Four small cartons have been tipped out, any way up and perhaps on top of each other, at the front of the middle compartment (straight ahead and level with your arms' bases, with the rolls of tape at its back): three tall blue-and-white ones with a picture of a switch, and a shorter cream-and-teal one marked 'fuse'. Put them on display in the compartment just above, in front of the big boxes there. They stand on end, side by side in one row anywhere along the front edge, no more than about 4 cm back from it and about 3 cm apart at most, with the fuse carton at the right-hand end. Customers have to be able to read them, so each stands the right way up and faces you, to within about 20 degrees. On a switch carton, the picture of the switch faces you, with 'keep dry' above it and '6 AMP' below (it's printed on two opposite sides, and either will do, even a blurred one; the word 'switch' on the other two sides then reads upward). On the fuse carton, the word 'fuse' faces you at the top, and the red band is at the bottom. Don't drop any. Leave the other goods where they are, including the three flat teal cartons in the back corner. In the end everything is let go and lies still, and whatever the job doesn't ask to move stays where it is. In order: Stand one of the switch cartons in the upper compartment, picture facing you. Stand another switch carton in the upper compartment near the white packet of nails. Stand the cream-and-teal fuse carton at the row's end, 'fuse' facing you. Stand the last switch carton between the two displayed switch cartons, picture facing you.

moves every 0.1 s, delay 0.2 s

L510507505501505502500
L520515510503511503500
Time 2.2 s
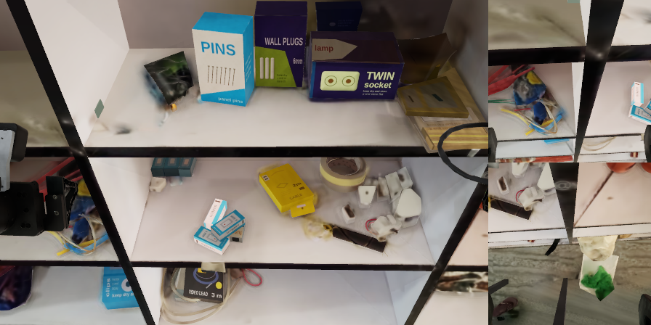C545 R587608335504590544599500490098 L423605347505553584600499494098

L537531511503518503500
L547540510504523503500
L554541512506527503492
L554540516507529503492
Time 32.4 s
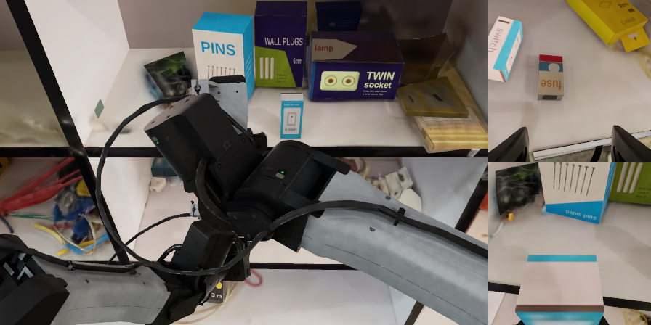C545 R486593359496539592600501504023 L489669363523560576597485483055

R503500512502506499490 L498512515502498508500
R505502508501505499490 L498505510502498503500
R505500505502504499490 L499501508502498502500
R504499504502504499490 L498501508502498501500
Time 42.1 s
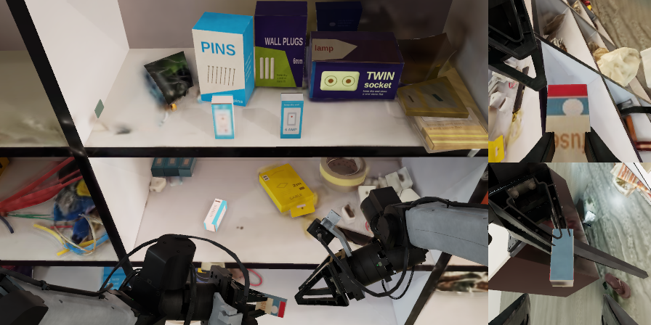C545 R516658331412544483523572566048 L503663330589542516480569431020

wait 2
R498499500501499500500
R496498499501497501500
R489501501502498501500
R482504504504499502500
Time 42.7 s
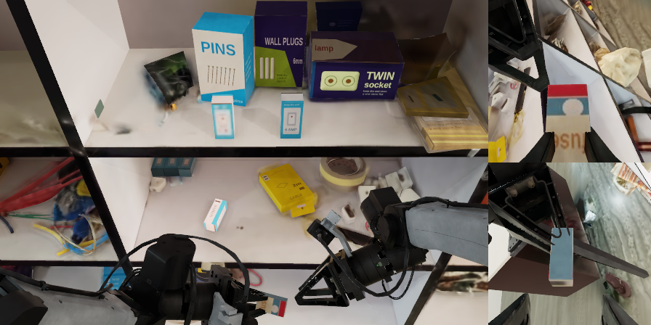C545 R516659330412544482523572565048 L503663330590541516480570431020

R478505504504500502500
R479507501503501502500
R482505500502501501500
R486503500501501501500
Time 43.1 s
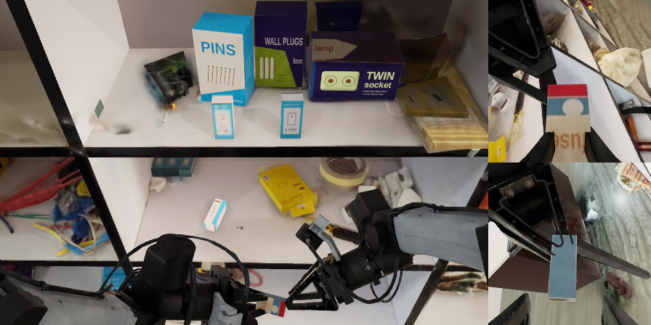C545 R510661329412544480521572566048 L503663330590541516480570431020

R490501501
R494500500501501500500
R497500500
R498498502
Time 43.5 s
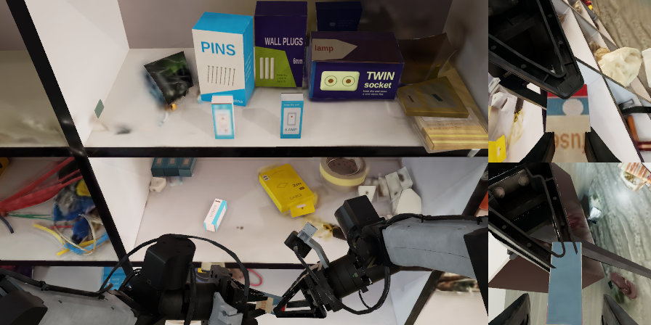C545 R507663327412543479521574564048 L503663330590542516480570431020

R498498502503500501500
R499498502503500501500
R499498502503500501500
R499498502503500501500
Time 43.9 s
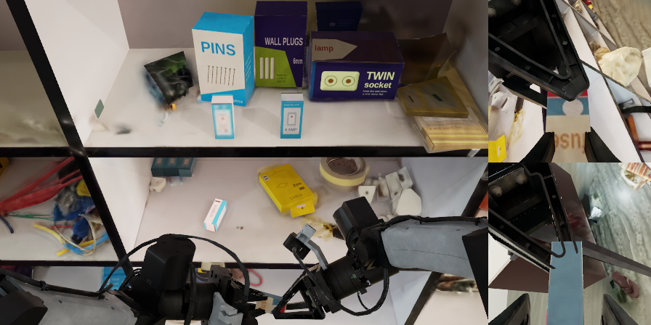C545 R506663327412543479521574564048 L503663330589542516480570431020

R499498502
R499497501
R499497501
R499497500
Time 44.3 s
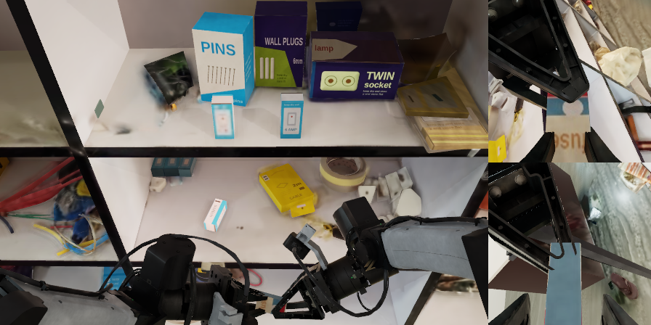C545 R506663327412543479521573565048 L503663330589542516480570431020

R500497500
R500497500
R500497500
hold
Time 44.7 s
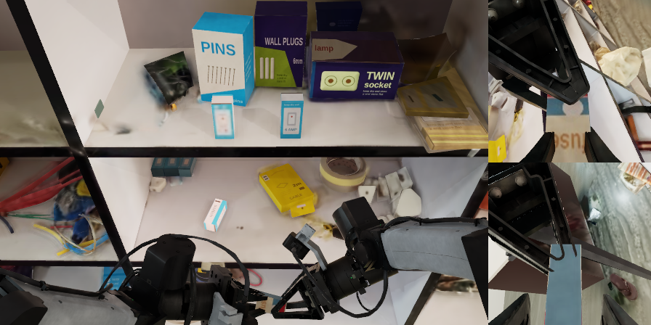C545 R506663327412543479521573565048 L503663330589542516480570431020

hold
hold
hold
R500501500500500499460
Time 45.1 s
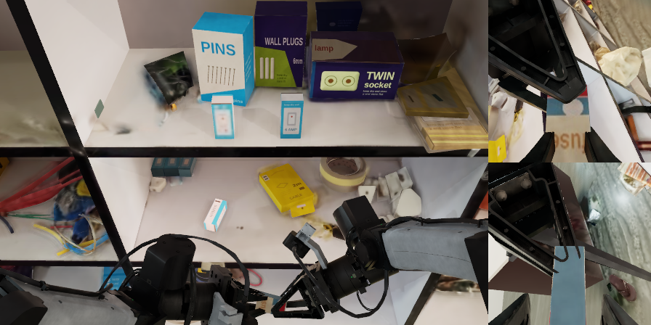C545 R506663328412543480521573566048 L503663330589542516480570431020

R500501500500500499460
R500501500500500499473
R500499500500500500483
R500499500500500500483
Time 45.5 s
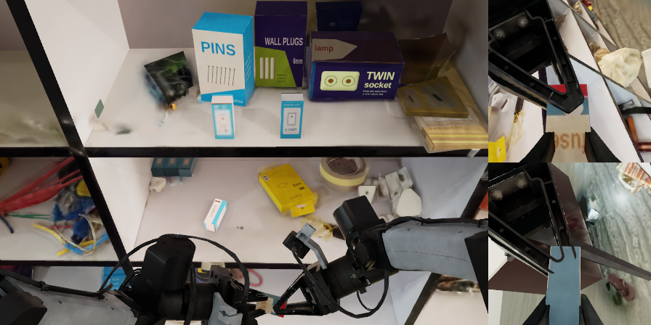C545 R506663328412544480521572566018 L503663330590541516480570431020

R500499500500500500483
L500501501500499501524
L500501501500499501524
L500500501500500500519
hold
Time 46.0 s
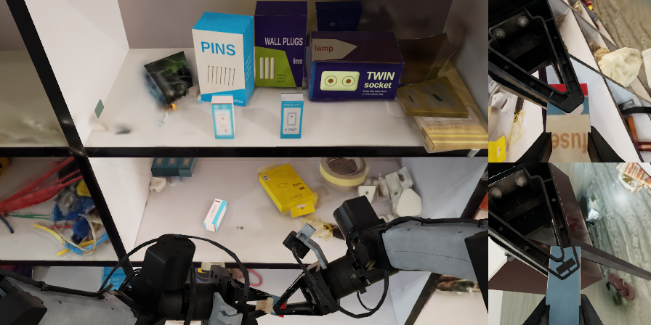C545 R506663328412544480521572566018 L503663331589542517481570431042

hold
hold
L497502495498502501500
L493504492497503501500
L487503489495502502500
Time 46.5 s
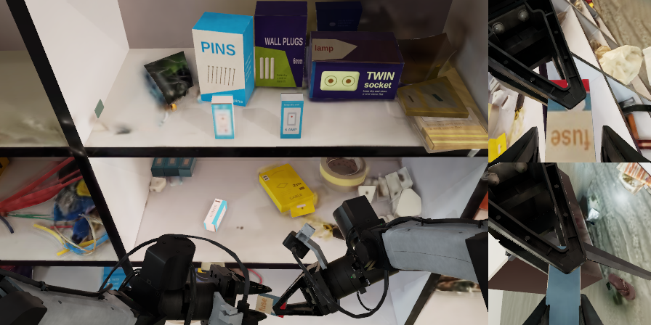C545 R506663327412544480521572566018 L502663331589542517480570431042

R499500501 L482503488493502503500
R500496503502501502490 L475495491487494502500
R500492505504502503490 L470488493481488502500
R502484508507504505490 L478478500475478498500
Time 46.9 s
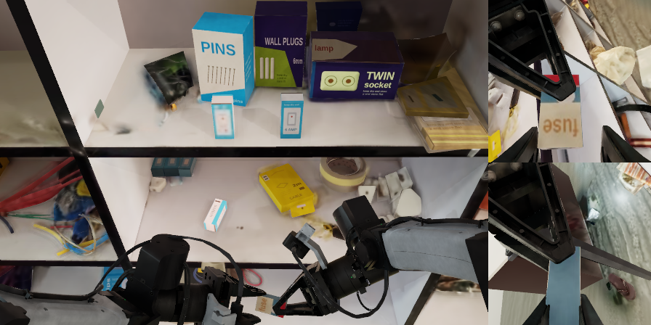C545 R506663327412544480521573565018 L498662329588544516480566428042

R503478509509505506490 L488474506470471495500
R504474509510506508490 L499474509467468493500
R505472510511507508490 L504471512467466491500
R507472509511507508490 L506466513469466489500
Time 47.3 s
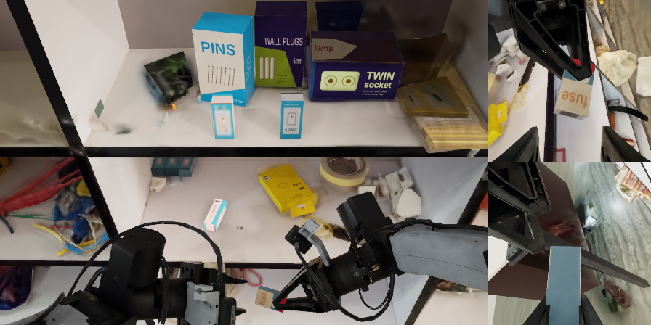C545 R506657329410542486521568570018 L493653330586544527502549413042

R507471509512507508490 L505465513470465488500
R507470510513507509490 L504465512470465487500
R507470510513508509490 L503465511471464487500
R507470510514508509490 L501464510472464487506
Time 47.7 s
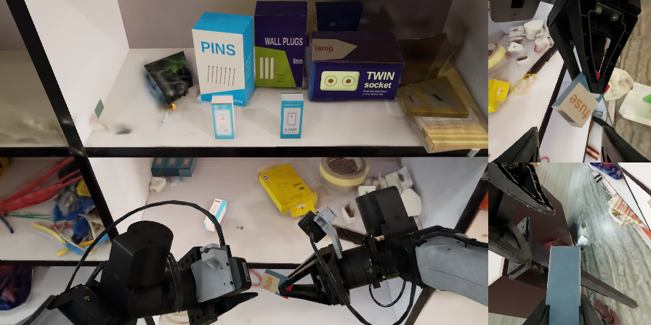C545 R509647330407536497522561576018 L497641331582544538532522408042

R507469511515508509490 L500463509472464486506
R507468512515509509490 L498464508473464485500
R508468512515509509490 L497465507474464485500
R508468512515509509490 L497467506474464484500
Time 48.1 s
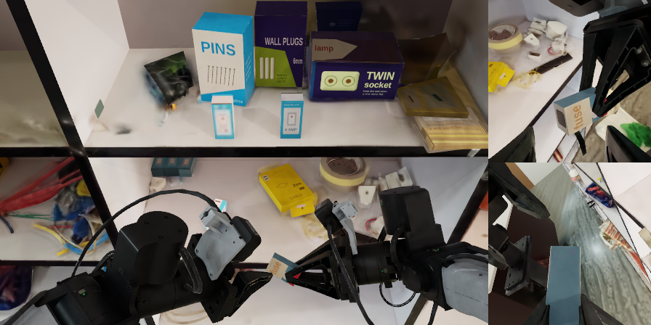C545 R511638331404528509523553582018 L501629330575545549558491419047

R508468513515510509490 L497467506475464484500
R508468512515510509490 L497472507475464484500
R508468512514511508490 L497476507475464484500
R509468513514512508490 L497479506476464483505
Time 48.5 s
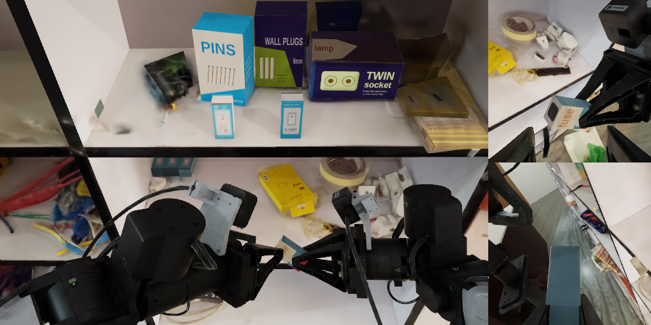C545 R513630332403518518524545586018 L503617329567546558574462444047

R509468513514513509490 L497479506478464483505
R510468513513514510490 L500476504481465481500
R511466512513514510490 L502473504484467480500
R510466512512515511490 L504479507491476483500
